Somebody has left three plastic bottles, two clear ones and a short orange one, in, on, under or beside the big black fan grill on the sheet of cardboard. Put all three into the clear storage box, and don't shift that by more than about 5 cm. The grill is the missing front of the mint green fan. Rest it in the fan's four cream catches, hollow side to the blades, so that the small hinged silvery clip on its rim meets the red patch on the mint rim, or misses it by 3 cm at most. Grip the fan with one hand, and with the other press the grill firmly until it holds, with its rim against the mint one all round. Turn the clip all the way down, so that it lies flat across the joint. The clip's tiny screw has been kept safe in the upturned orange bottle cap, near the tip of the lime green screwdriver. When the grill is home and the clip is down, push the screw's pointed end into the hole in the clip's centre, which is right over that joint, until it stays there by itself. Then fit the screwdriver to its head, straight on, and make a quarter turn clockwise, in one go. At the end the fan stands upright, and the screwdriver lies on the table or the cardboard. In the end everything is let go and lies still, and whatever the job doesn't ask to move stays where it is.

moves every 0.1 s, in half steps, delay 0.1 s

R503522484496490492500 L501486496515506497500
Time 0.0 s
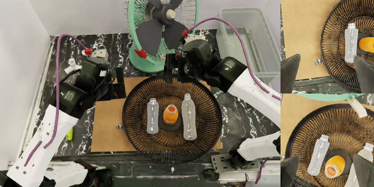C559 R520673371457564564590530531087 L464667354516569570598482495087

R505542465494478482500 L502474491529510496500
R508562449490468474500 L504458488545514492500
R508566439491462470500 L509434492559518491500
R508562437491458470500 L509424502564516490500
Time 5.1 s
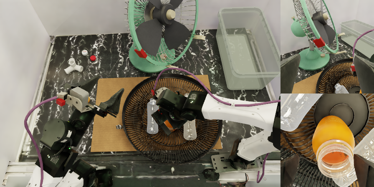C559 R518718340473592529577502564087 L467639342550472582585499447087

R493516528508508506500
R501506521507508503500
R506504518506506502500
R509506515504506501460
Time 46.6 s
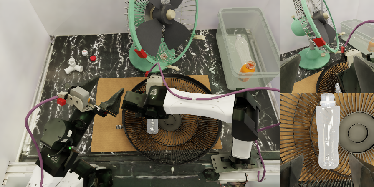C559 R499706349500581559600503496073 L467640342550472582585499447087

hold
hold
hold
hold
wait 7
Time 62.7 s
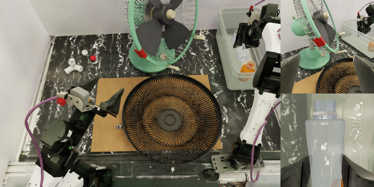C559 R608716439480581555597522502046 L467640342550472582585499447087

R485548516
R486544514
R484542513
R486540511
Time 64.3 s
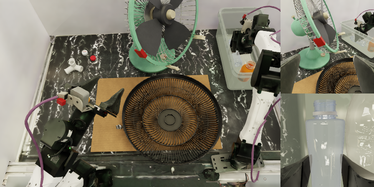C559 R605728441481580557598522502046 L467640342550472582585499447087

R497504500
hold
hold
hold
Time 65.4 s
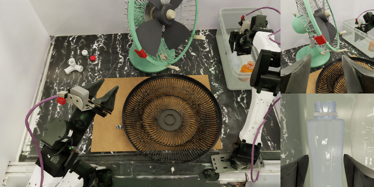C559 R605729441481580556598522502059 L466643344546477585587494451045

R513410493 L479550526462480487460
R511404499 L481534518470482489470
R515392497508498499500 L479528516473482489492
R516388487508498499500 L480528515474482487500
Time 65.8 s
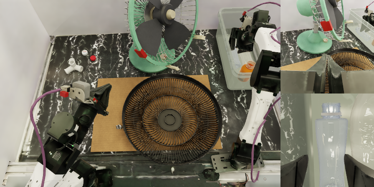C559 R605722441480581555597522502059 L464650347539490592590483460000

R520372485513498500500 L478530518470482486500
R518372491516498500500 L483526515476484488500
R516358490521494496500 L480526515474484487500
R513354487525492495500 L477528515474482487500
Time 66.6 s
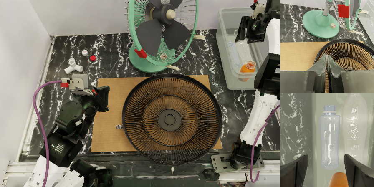C559 R609700438483576562598519504059 L460660352527511596592467478000

R515364476530480476500 L473532517470478486500
R494376459526480475469 L474538520466476485500
R473392445523480475469 L471544520464476484500
R467418442516484480477 L475536515469478485500
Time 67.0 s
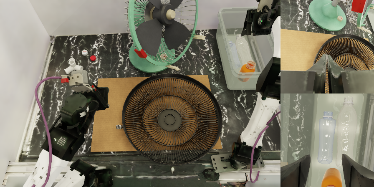C559 R610686434485571568599509513030 L457666356519525595591460493000

R454444445511486483500 L477534512471480485500
R438462455509488486500 L482528509473482486500
R427482451502490488500 L483526512473482486500
R440484459503492490500 L487518510479486488500
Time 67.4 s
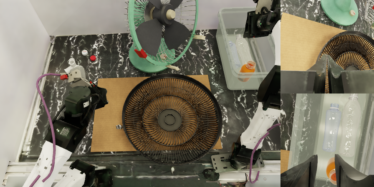C559 R601683425485572567598504518029 L454673358511538592589456508000

R445474460505494491500 L488522508477486487500
R446472456506498492500 L487524507477486487500
R436478448503498493500 L484526510474484484500
R444476457505498494500 L487516507480488486500
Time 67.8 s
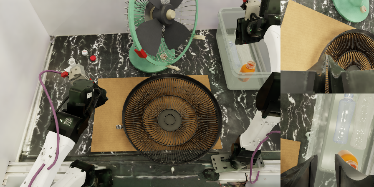C559 R592684418485575565598501522029 L452679361506550587586454521000

R443476459505498497500 L489520507477488487500
R446482456504500495500 L489522507477488487500
R436490446501500496500 L488524511473486486500
R443486456 L489520507479488488500
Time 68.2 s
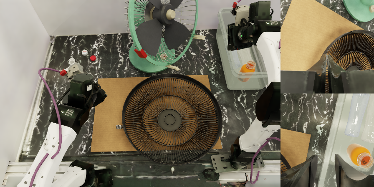C559 R582684410485576563597499525029 L450683363503559580582453532000

R443484456503500497500 L491522505477486487500
R447486454 L489522504477486487500
R437496444498502496500 L487524510474484487500
R447494452 L488520508478486490500
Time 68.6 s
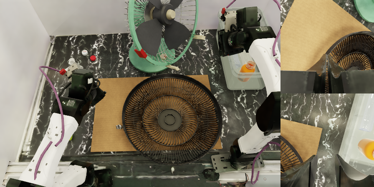C559 R572685404485577561596498527029 L448688365500568573578454543000

R448492453500502497500 L489522507476486488500
R450498447497504497500 L489522504476486488500
R441504437495504496500 L485526509473484486500
R450500444 L488522506477486487500
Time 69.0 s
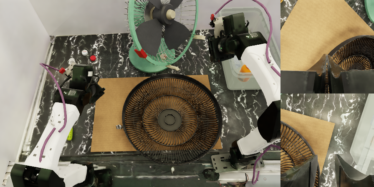C559 R562685397484578560595497530029 L446693368499577564573457553000

R453500444495504496500 L489524504476486488500
R456502443495506496500 L490522502474486487500
R445506437494504495500 L488524506472484487500
R453506444493502497500 L487522503476486488500
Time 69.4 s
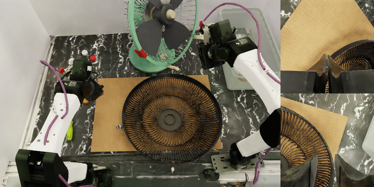C559 R552686389484580558595496532029 L444697370498584555567460563000

R457504445495504496500 L488526498476484488500
R459506443495506496500 L488524498474484487500
R449508436494506495500 L486526504472482487500
R456504443495504496500 L489522504475486490500
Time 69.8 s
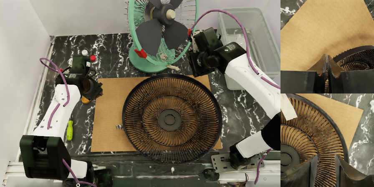C559 R542688382483582555594496534029 L442702372499589545560465572000

R460504447495506496500 L490526500473486489500
R462506449495508493500 L490524497472484487500
R451510443495506493500 L487526500470482486500
R458508450495504493500 L488522498473484489500
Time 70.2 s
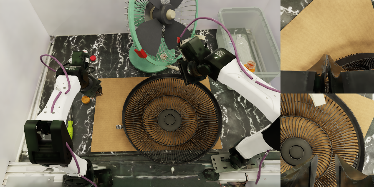C559 R533689373483583552593496536029 L441707375500594535554471579000

R458508456495506493500 L489526494470484489500
R457506458495508493500 L491524492469484488500
R445504450495506493500 L488526498467482486500
R449496458 L489524494472484487500
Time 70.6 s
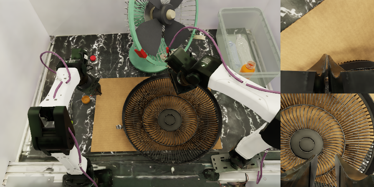C559 R525693365485586548592495538029 L439712377502597524547478585000

R452494461500506497500 L490524490469484488500
R452492461500506497500 L492522488469484488500
R441494455498504496500 L489524494466482488500
R452494461 L490522490469484488500
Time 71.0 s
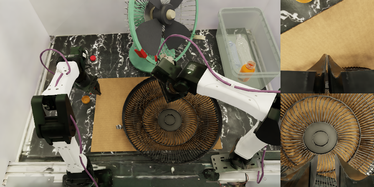C559 R515695357485588546592495540029 L437717380505599513541486590000

R453496462499506494500 L493528484470486489500
R456496459499506494500 L494528482470486489500
R441494452499504494500 L494532485470486489500
R453496459 L496526486475488490500
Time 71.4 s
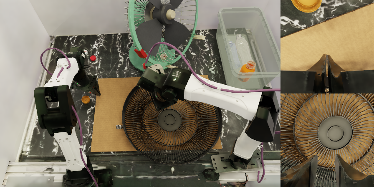C559 R506696350485589543591495541029 L435723381508600503535494593000

R456498459499504494500 L498532480481490492500
R456498459499504494500 L500534477487492494500
R443496453499504494500 L501540480488494496500
R453496459499502494500 L500542477488496496500
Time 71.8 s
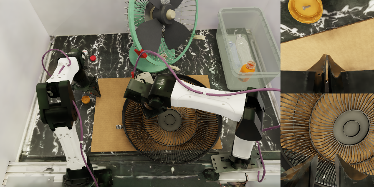C559 R496698342486590540591496542029 L435727381510600500533497594000

R456498459498502493500 L502540478488496496500
R459498459498504493500 L502536478490496497500
R447496452498502493500 L499532479490496497500
R458500456498502493500 L499526479490496497500
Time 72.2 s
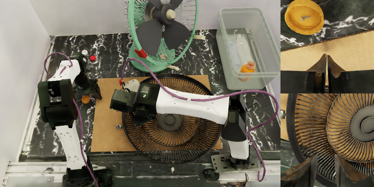C559 R486699336486591538590496543029 L435732381510600499533497594000

R461504453498500490500 L499524476490496497500
R464504455498502490500 L499520473487496497500
R458502456496502492500 L497518472487496497500
R466504457496500492500 L496514473486496499500
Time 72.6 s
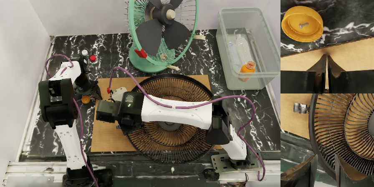C559 R476701329486592537590496544029 L435735382510600499533497594000

R486516473498500490500 L496516473487496500500
R502520488498502490500 L496516471487496500500
R507522501498502493500 L496518471484496500500
R506522502499502494500 L496518471484496500500
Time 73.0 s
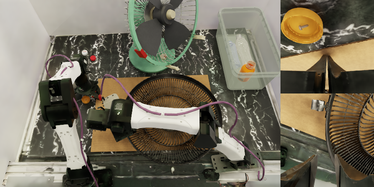C559 R472704326487593536589495545029 L435735382510600499533498594000

R507526503498502493500 L494520469484496500500
R503526503498500493500 L494520469484496500500
R502526504 L494522469484496500500
R503524503 L494522469484496500500
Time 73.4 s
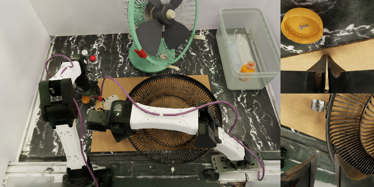C559 R472707325488593535589495545029 L435735382510600499533498594000

R506520502499500494500 L491528467483496502500
R506514502 L489532466482496503500
R509510502 L489532466482496503500
R509508502499500494500 L489532466482496503500
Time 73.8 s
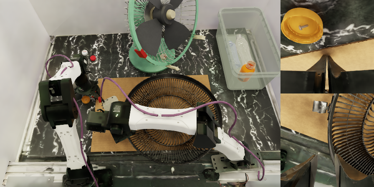C559 R471708326488593535589495545029 L435735382510600499533498594000

R512508502499500494500 L489532466482496503500
R512508502499500494500 L489532466482496503500
R509508502499500494500 L489532466482496503500
R506502502 L489532466482496503500
R503500503 L489532466482496503500
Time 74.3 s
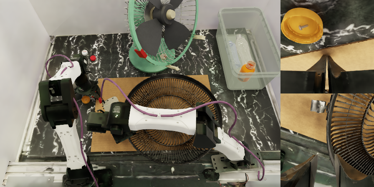C559 R472709325489593535589494545029 L435735382510600499533498594000

R503498503 L489532466482496503500
R500496503 L489532466482496503500
R500496503 L489532466482496503500
R500496503 L489532466482496503500
R500496503 L489532466482496503500
R499496502 L489532466482496503500
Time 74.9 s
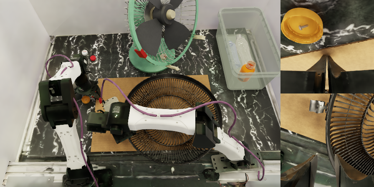C559 R473710326490593535589493545029 L435735382510600499533498594000

R497494500 L489532466482496503500
R497494500 L489532466482496503500
R497496500 L489532466482496503500
R497496500 L489532466482496503500
R498496499 L489532466482496503500
R497496500 L489532466482496503500
L489532466482496503500
L489532466482496503500
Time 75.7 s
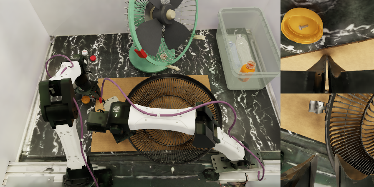C559 R472709326490593535589493545029 L435735382510600499533498594000

L489532466482496503500
L489532466482496503500
L489532466482496503500
R501520506 L489532466482496503500
R500536513 L489532466482496503500
R503538513 L489532466482496503500
R503542515 L489532466482496503500
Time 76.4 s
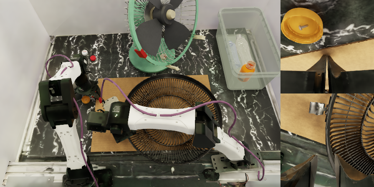C559 R473712327491593535589492545029 L435735382510600499533498594000

R497534513 L489532466482496503500
R495526509 L489532466482496503500
R495524509 L489532466482496503500
R495520509 L489532466482496503500
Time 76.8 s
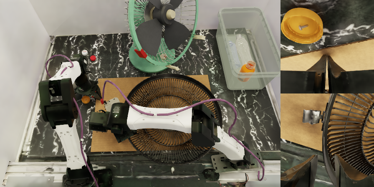C559 R473716329491593535589492545029 L435735382510600499533498594000

R498522509 L489532466482496503500
R499524507 L489532466482496503500
R499524507 L489532466482496503500
R501524506 L489532466482496503500
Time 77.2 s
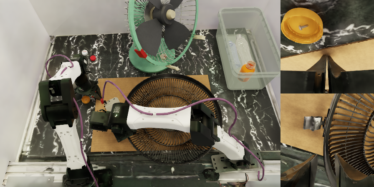C559 R472719330490593535589493545029 L435735382510600499533498594000

R501524506 L489532466482496503500
R502518504 L489532466482496503500
R503514503 L489532466482496503500
R504514501498500499471 L489532466482496503500
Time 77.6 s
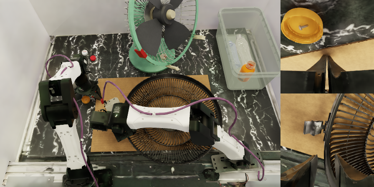C559 R471720331489593535589493545029 L435735382510600499533498594000

R506514499500500497471 L489532466482496503500
R506514499500500497482 L489532466482496503500
R506512502 L489532466482496503500
R506510502 L489532466482496503500
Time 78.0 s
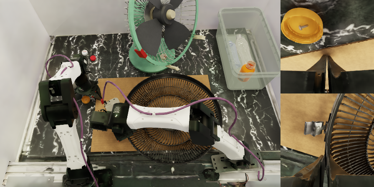C559 R472721330489593534589494545004 L435735382510600499533498594000

R505508504 L489532466482496503500
R505504504 L489532466482496503500
R505502504 L489532466482496503500
R505500504 L489532466482496503500
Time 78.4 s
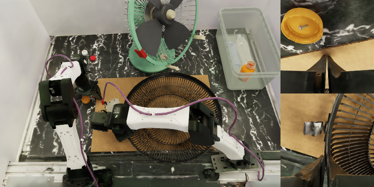C559 R472722330490594534589494545004 L435735382510600499533498594000

R505500504 L489532466482496503500
R505498504 L489532466482496503500
R505498504 L489532466482496503500
R505500504 L489532466482496503500
R505500504 L489532466482496503500
R499472492498500512496 L489532466482496503500
R494444479495498522496 L489532466482496503500
R489412460489496532496 L489532466482496503500
R478386444486496540496 L489532466482496503500
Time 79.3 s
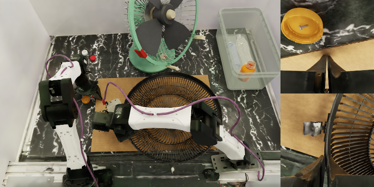C559 R473720329487593533589496545004 L435735382510600499533498594000

R470366435481494546497 L489532466482496503500
R466352431478496552497 L489532466482496503500
R473342429477496554497 L489532466482496503500
R484338431476496552497 L489532466482496503500
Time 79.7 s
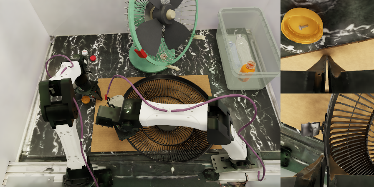C559 R472706324472592527588513546003 L435735382510600499533498594000

R492336437474496551497 L489532466482496503500
R498334442474496551497 L489532466482496503500
R504336447471496551497 L489532466482496503500
R508332452470496553497 L489532466482496503500
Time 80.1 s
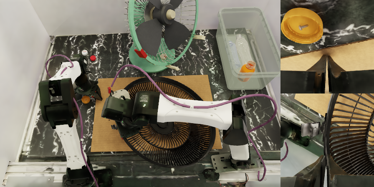C559 R473689319456588519583531546003 L435735382510600499533498594000

R504362460475498547497 L489532466482496503500
R508360468474498548497 L489532466482496503500
R511356470471498551497 L489532466482496503500
R519348474469496554497 L489532466482496503500
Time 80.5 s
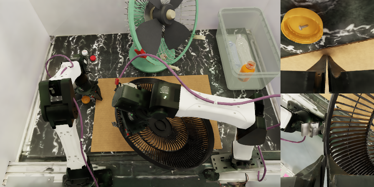C559 R476675316445582512577546544003 L435735382510600499533498594000

R523334475467494560497 L489532466482496503500
R510360472472494554497 L489532466482496503500
R510360472470492556497 L489532466482496503500
R510360472469488557497 L489532466482496503500
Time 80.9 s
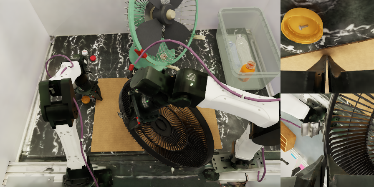C559 R482662317433574506570561538003 L435735382510600499533498594000

R518352481465486562497 L489532466482496503500
R525338485463486568497 L489532466482496503500
R514356470469484560497 L489532466482496503500
R512356466470480563497 L489532466482496503500
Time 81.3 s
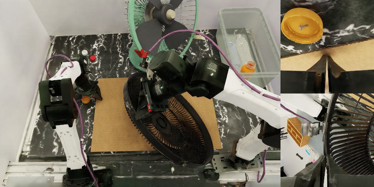C559 R488652323422563502561574530003 L435735382510600499533498594000

R515360471468478564497 L489532466482496503500
R526364487467478569497 L489532466482496503500
R534360502465480572497 L489532466482496503500
R532364492469478570497 L489532466482496503500
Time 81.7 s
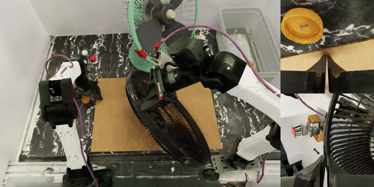C559 R492644327413549497547586520004 L435735382510600499533498594000

R524372480474474567496 L489532466482496503500
R515384469481470559496 L489532466482496503500
R512394466487472554496 L489532466482496503500
R512402469491474549496 L489532466482496503500
